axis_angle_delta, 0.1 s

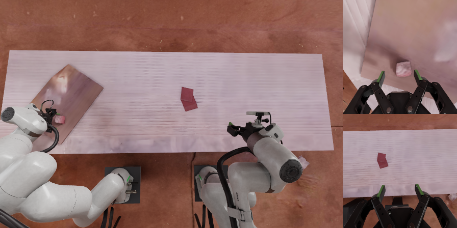R 344 -362 381, 46 -1 -89, 1 -100 2, 91. L 390 721 37, -2 0 -100, 99 -11 -2, 91. Camera 295 3 1132, 13 -5 -99, -1 -100 5

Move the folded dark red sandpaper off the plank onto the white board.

left position: 0.8 0.1 0.4; rotation: -0.01 -0.60 0.80 1.7
